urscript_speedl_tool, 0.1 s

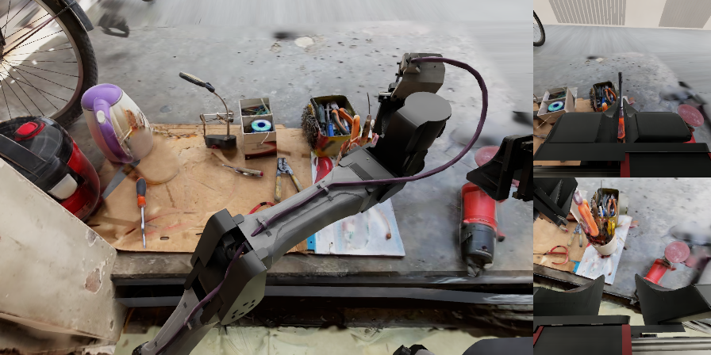R 380 405 308, -23 51 83, 97 3 24, 59. L 242 377 464, 20 -3 98, 98 -6 -20, 6. Camera 700, -2 80 59, 100 2 0

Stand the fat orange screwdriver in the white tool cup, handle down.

speedl(in_tool([0.000, 0.000, 0.000, 0.00, 0.00, 0.00]), a=5) # right
rq_move(79) # right
speedl(in_tool([-0.029, -0.011, 0.014, 0.01, -0.04, -0.02]), a=5) # left
rq_move(255) # left
